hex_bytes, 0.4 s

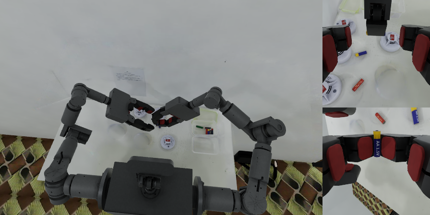R -15 1117 583, -65 76 3, 76 65 -3, 2. L -48 1076 586, 77 64 -3, -4 0 -100, 106. Camera 1271, 1 85 53, 100 -1 0

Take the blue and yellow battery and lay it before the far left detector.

800800800800800800FFF8117FA86D800800800000
